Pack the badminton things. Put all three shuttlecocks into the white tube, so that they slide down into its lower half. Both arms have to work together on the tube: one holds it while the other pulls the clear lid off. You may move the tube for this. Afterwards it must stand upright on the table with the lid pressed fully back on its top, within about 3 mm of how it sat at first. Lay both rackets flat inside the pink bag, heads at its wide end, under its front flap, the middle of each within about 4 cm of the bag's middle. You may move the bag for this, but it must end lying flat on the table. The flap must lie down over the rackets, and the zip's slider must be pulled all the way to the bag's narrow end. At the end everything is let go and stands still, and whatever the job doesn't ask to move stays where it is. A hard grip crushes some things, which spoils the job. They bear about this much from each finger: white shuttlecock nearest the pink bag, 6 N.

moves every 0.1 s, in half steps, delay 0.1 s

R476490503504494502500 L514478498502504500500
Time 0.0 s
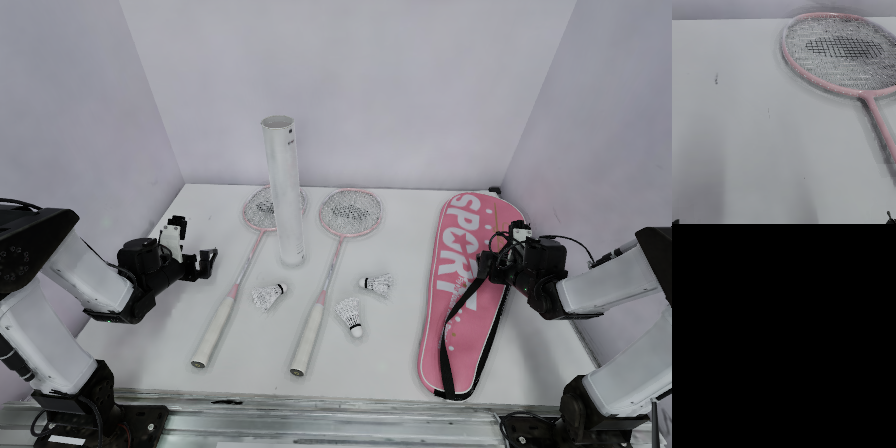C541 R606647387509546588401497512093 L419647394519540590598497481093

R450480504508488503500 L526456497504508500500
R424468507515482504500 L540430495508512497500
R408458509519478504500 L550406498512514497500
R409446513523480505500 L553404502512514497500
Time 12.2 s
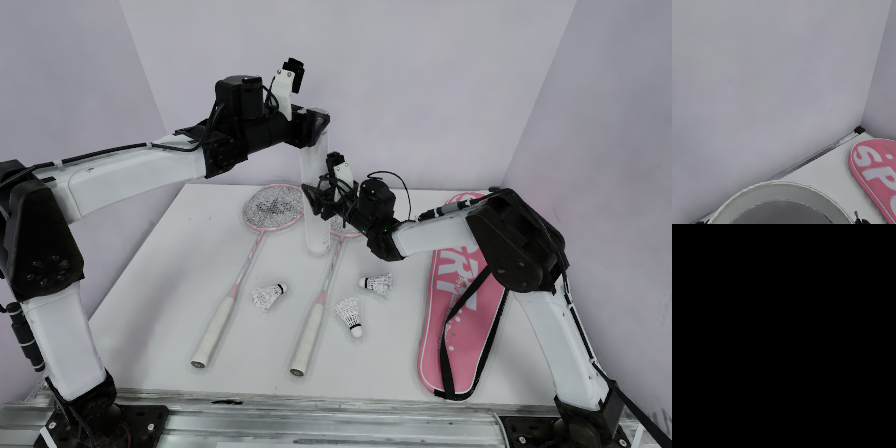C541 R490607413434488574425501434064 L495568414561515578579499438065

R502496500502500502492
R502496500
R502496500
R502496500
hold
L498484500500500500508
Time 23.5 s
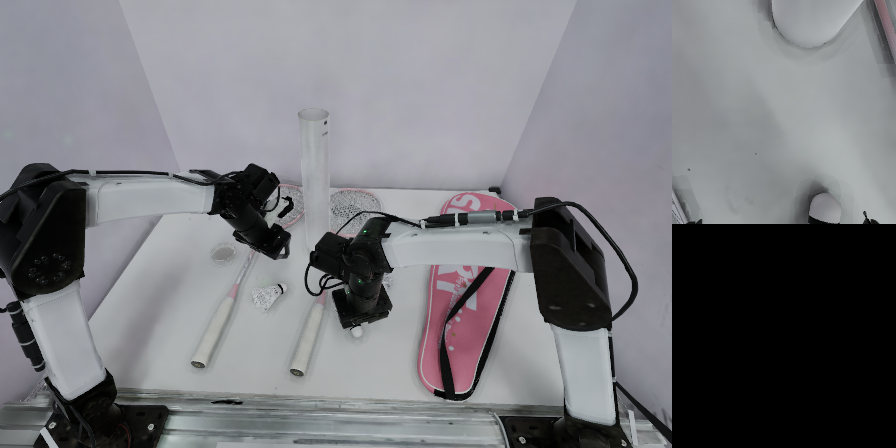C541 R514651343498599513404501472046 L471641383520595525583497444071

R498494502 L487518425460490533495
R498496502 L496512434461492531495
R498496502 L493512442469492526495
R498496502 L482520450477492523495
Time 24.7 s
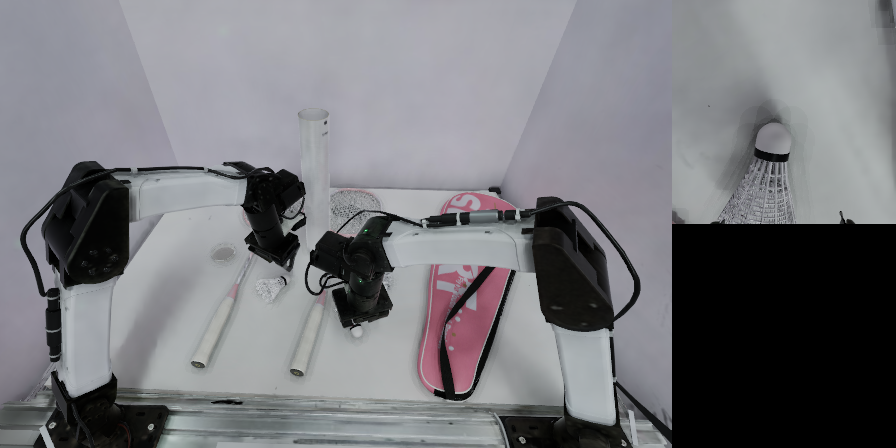C541 R514650343497599513404501472046 L473646376507599508585498447051

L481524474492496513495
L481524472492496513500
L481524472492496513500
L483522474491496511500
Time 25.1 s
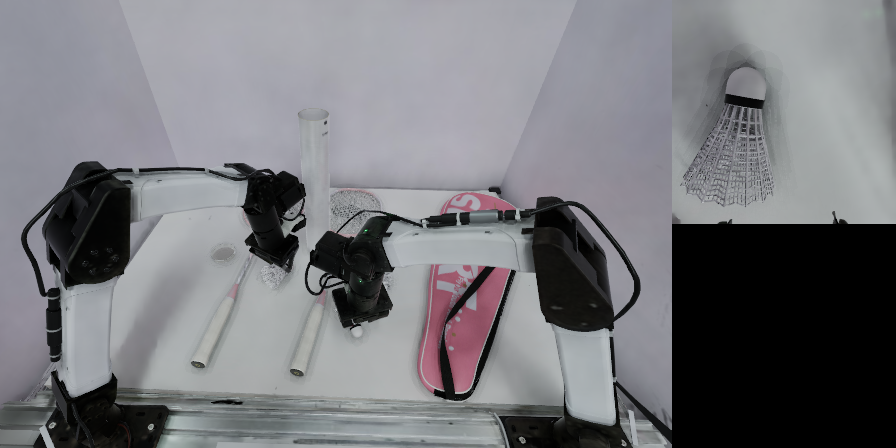C541 R514650343497599513404501472046 L472647375507600507585498447046

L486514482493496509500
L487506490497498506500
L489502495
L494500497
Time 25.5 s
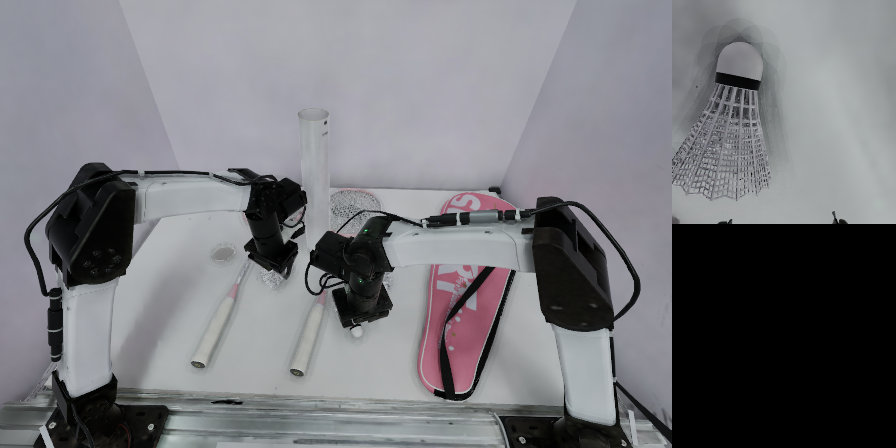C541 R514650343497599513404501472046 L471649372503600504586499448046

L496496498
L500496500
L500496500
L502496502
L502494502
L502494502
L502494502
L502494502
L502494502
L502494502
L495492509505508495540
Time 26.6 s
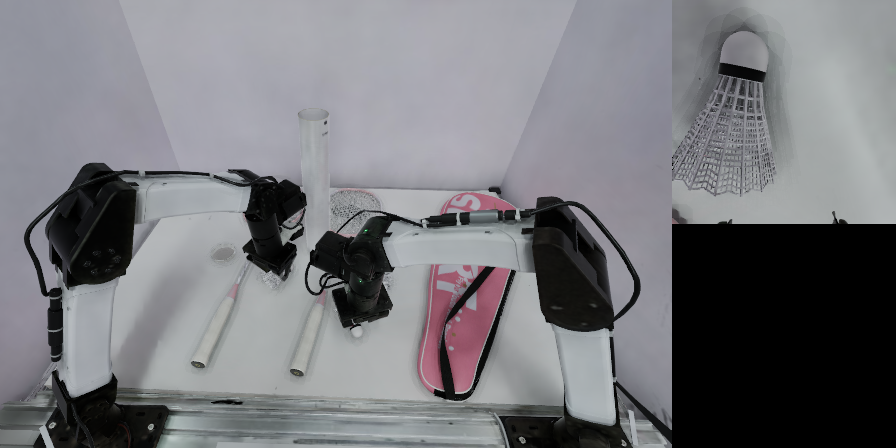C541 R514650343497599513404501472046 L470650372502600503586500448046

L486490518509514493540
L473484529515526488527
L467476544522536483500
R487514508503500506500 L472482550524534481500
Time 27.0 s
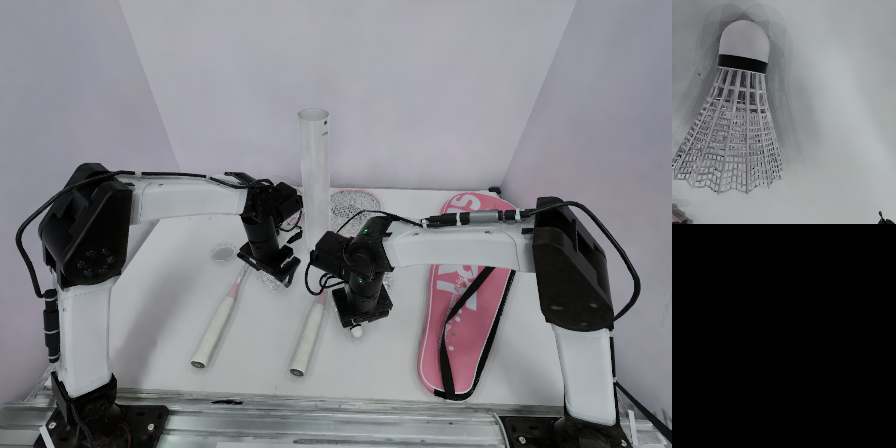C541 R514650343497599513404501472046 L466650372503600505581501441087

R474530517505500511500 L481494547522532481500
R483548512503500508500 L502518532516524484500
R502568504498500500500 L513536523510518487500
R517578494495500493500 L516544518507512489500
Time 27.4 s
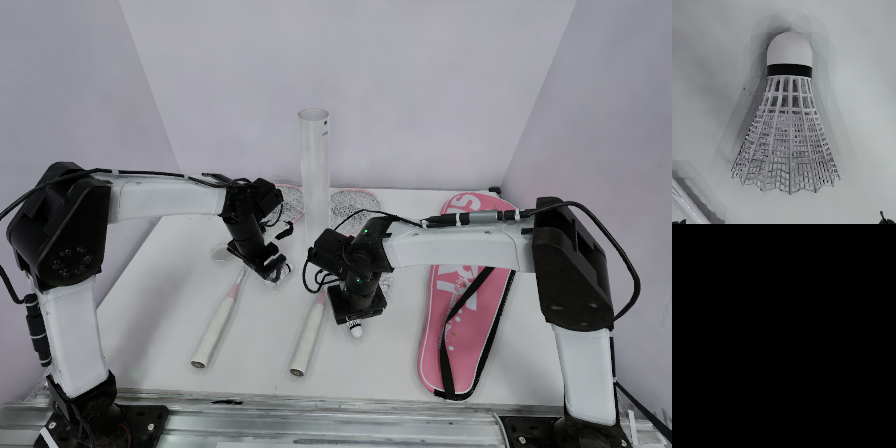C541 R510651346491598517404496472046 L462652376508599511574502433087

R519576492493500491500 L517548520507508489500
R519572490493500489500 L515556520505504491500
R525570487492500487500 L510566517501502494500
R527562487492500485495 L510554515501502494495
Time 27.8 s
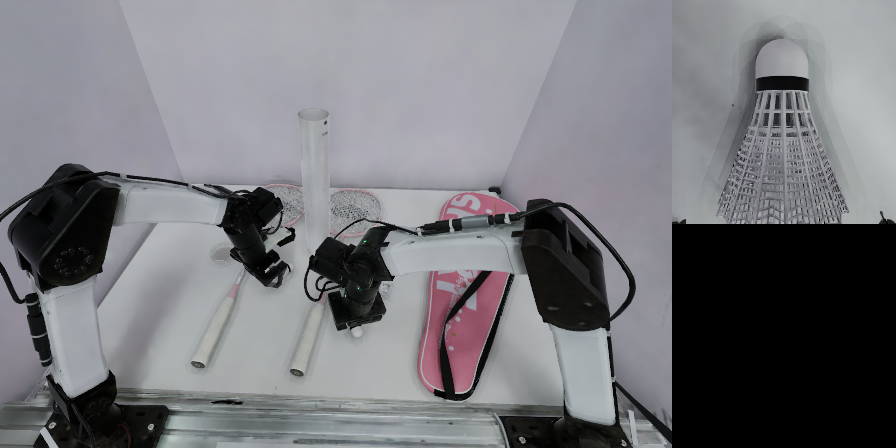C541 R511656345491598517404496472046 L463658376510599513573502432087

R527554487492500487495 L508534513501502494495
R523546489493500489495 L508518513501502494495
R521544489493500489495 L508510513501502494495
R521544489493500489495 L507510511501502494495
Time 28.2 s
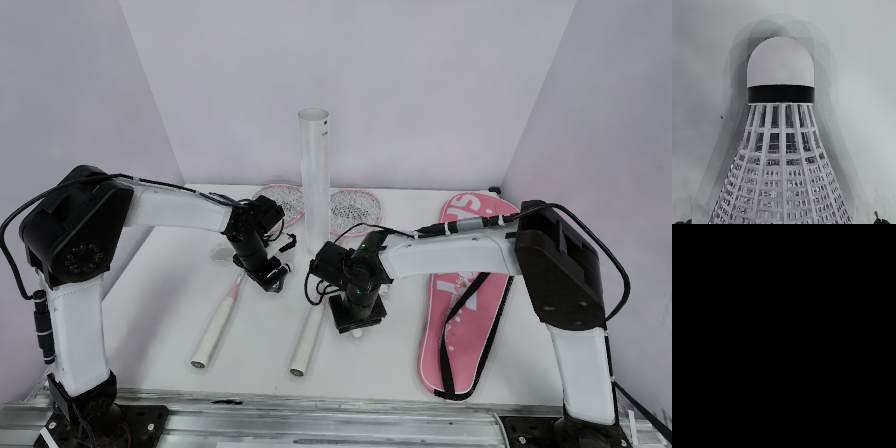C541 R511657345492598516404497472039 L463661377510599514573502431080

R523544489493500489495 L505512509499502494495
R521540489493500489495 L505512507500502496495
R517530492495500493495 L500512504498502498495
R508514497498500496495 L500508500498502500495
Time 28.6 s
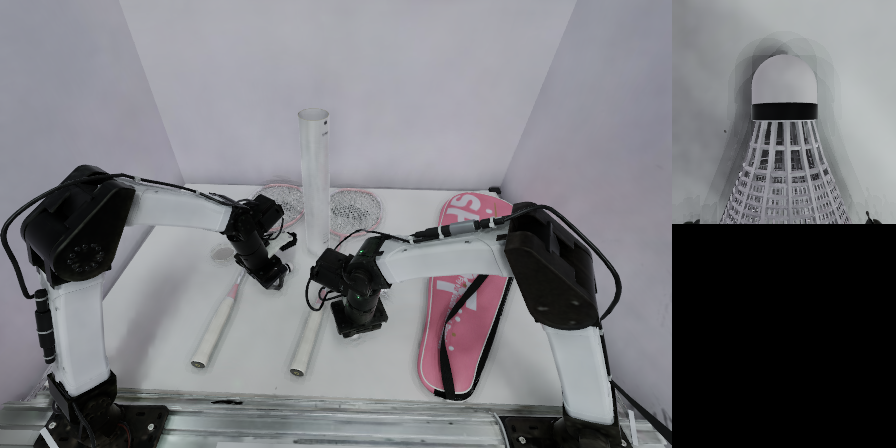C541 R514663344498599513404501472032 L464662378513598514572501431073

R500498500500500500495 L500502498498500500495
R494490503500500502495 L500498500500500500495
R496490502500500502495 L500498500500500500495
R496490502500500502495 L500498500500500500495
